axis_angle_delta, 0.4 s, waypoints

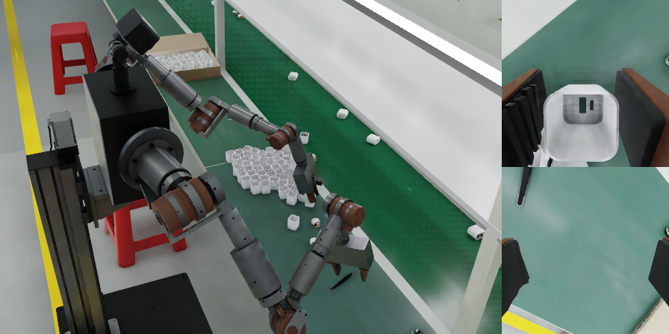R 463 -455 162, 30 -1 -95, 62 -76 20, 72. L 594 31 56, 27 -21 -94, -59 -81 1, 36. Camera -241 -1458 1342, 30 77 -56, 93 -37 0

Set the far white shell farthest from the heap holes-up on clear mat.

right position: 0.1 -0.2 0.2
left position: -0.1 -0.2 1.8; rotation: -0.90 0.38 0.21 5.6; gripper: 3.0
